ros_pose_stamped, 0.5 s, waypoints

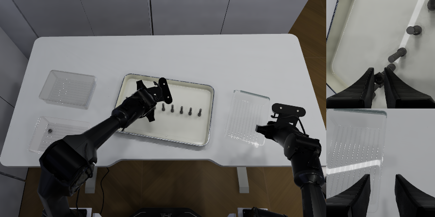R 279 -356 121, 56 -12 -82, -21 -98 0, 29. L 407 64 68, 48 2 -88, -83 -31 -46, 12. Camera -14 -14 869, 44 2 -90, 1 -100 -2
right_pose: {position: {x: 0.2792, y: -0.3556, z: 0.1211}, orientation: {x: 0.949, y: -0.099, z: 0.297, w: 0.031}}
right_gripper: {position: 0.0291}
left_pose: {position: {x: 0.4065, y: 0.0644, z: 0.0675}, orientation: {x: -0.784, y: 0.569, z: -0.193, w: 0.155}}
left_gripper: {position: 0.0121}

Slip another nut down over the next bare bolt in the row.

right_pose: {position: {x: 0.2792, y: -0.3556, z: 0.1212}, orientation: {x: 0.949, y: -0.099, z: 0.297, w: 0.031}}
right_gripper: {position: 0.0297}
left_pose: {position: {x: 0.4088, y: 0.0705, z: 0.0656}, orientation: {x: -0.795, y: 0.556, z: -0.186, w: 0.154}}
left_gripper: {position: 0.0000}
